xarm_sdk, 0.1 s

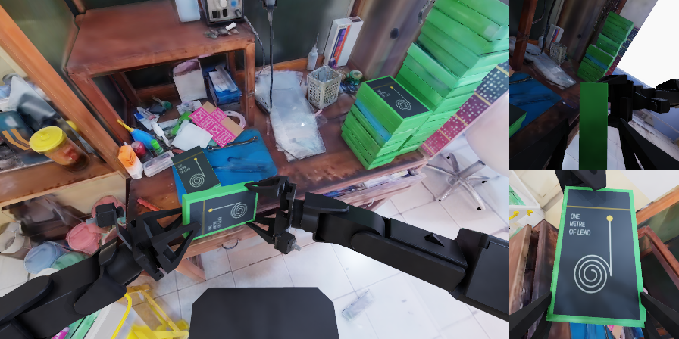R 404 42 145, 25 96 -10, 57 -7 82, 79. L 357 149 186, 61 -79 -2, -70 -55 46, 52. Base. Camera 218 27 581, 53 1 -85, 0 -100 -1
right.set_servo_cartesian([404.4, 41.9, 144.9, 96.7, -34.7, 161.3])
right.set_gripper_position(671)
left.set_servo_cartesian([357.0, 148.7, 186.2, 92.1, -62.3, 35.8])
left.set_gripper_position(438)
base.move(0.0, 0.0, 0.0)

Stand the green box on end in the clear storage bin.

right.set_servo_cartesian([404.2, 42.0, 144.9, 96.7, -34.7, 161.4])
right.set_gripper_position(629)
left.set_servo_cartesian([357.7, 147.5, 186.6, 91.6, -62.2, 36.3])
left.set_gripper_position(369)
